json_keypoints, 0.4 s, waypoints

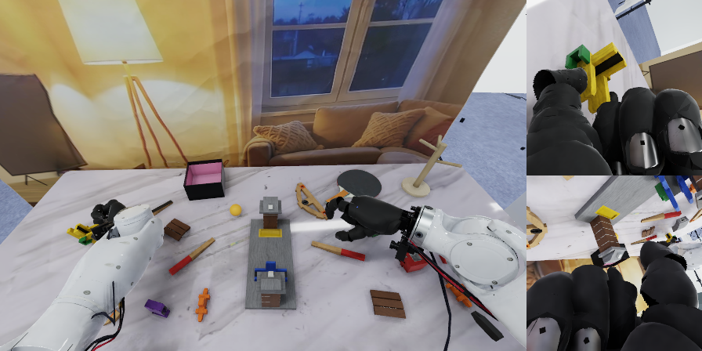R 459 -170 172, -8 67 -73, -98 -19 -7, 34, tips -60 -109 191, -48 -152 203, -50 -116 104, -25 -109 113, -14 -106 107. L 534 483 57, -25 83 -50, 95 30 4, 29, tips -22 118 209, -8 144 207, -23 116 122, -2 109 119, 11 106 112. Camera 164 -9 619, 72 1 -69, 0 -100 -2
{"right": {"points": [468.9, -250.8, 260.1, 485.9, -164.8, 173.9, 432.7, -175.1, 170.2], "thumb": [-59.7, -108.5, 191.1], "index": [-47.7, -152.5, 202.7], "middle": [-49.8, -115.8, 103.6], "ring": [-25.5, -108.8, 112.7], "little": [-14.1, -106.4, 107.4]}, "left": {"points": [563.7, 383.3, 116.4, 557.4, 490.7, 57.9, 511.1, 475.9, 56.0], "thumb": [-22.4, 117.7, 209.1], "index": [-8.4, 143.8, 207.5], "middle": [-23.3, 116.1, 121.6], "ring": [-2.4, 109.4, 119.2], "little": [11.2, 106.2, 111.5]}}

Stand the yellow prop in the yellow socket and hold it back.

{"right": {"points": [468.9, -250.8, 260.0, 486.9, -164.5, 173.9, 431.6, -175.3, 170.1], "thumb": [-59.2, -108.8, 191.1], "index": [-47.3, -151.8, 202.5]}, "left": {"points": [563.8, 383.4, 115.3, 561.8, 492.1, 57.0, 506.8, 474.6, 54.7], "thumb": [-24.3, 115.8, 209.7], "index": [-10.6, 148.9, 210.3]}}
